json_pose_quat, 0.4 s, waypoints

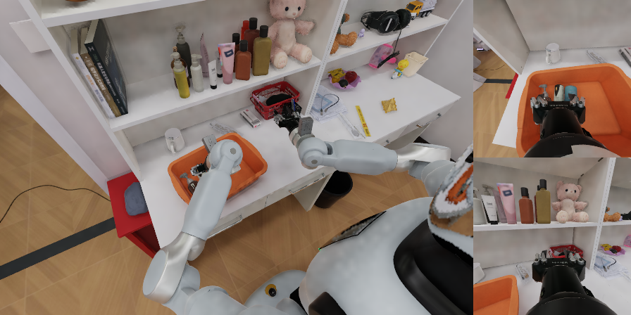R 610 -322 269, 92 -35 -17, -36 -93 0, 56. L 618 77 122, 57 9 -82, 1 -99 -11, 82. Camera 86 246 895, 51 -33 -79, -55 -84 0
{"right": {"position": [0.610, -0.322, 0.269], "rotation": [0.118, 0.752, -0.137, 0.634], "gripper": 0.056}, "left": {"position": [0.618, 0.077, 0.122], "rotation": [0.053, -0.953, 0.012, -0.297], "gripper": 0.082}}

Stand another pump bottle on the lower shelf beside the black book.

{"right": {"position": [0.611, -0.320, 0.268], "rotation": [0.116, 0.752, -0.137, 0.634], "gripper": 0.058}, "left": {"position": [0.584, -0.005, 0.093], "rotation": [0.201, -0.958, 0.085, -0.185]}}
